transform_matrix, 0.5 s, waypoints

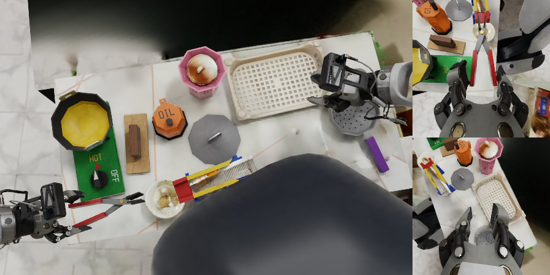R 327 -321 210, 48 57 -67, 77 -64 0, 43. L 318 263 137, -19 -77 -61, -98 19 6, 62. Camera 181 19 1011, 19 -9 -98, -44 -90 0
right matrix: 0.427 0.767 0.479 0.327 0.511 -0.642 0.572 -0.321 0.746 0.000 -0.666 0.210; gripper: 0.043
left matrix: -0.066 -0.980 -0.189 0.318 -0.608 0.189 -0.771 0.263 0.791 0.064 -0.608 0.137; gripper: 0.062

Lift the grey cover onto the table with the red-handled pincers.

right matrix: 0.427 0.767 0.478 0.327 0.512 -0.641 0.572 -0.321 0.745 0.001 -0.667 0.210; gripper: 0.044
left matrix: -0.123 -0.975 -0.185 0.311 -0.558 0.222 -0.800 0.300 0.821 0.005 -0.571 0.071; gripper: 0.060
